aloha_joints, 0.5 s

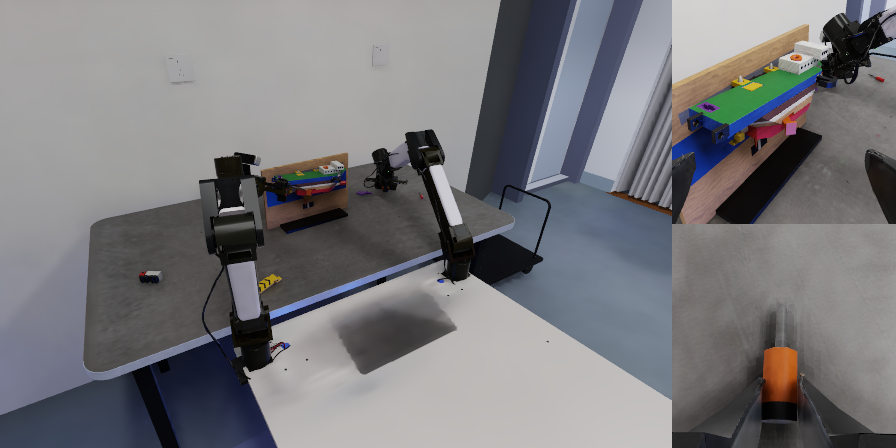R joints -10 136 101 -13 20 24, 574 -477 14, 52 -47 -71, -67 -74 0, 16. L joints -15 70 47 8 39 12, 342 102 252, 56 -80 -23, -82 -57 0, 88. Camera -577 430 666, 75 -43 -49, -50 -87 0
[-0.258, 1.224, 0.823, 0.144, 0.687, 0.203, 1.00, -0.182, 2.366, 1.771, -0.228, 0.344, 0.425, 0.19]

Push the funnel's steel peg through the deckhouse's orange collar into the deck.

[-0.258, 1.224, 0.823, 0.144, 0.687, 0.203, 1.00, -0.180, 2.361, 1.779, -0.241, 0.344, 0.428, 0.00]
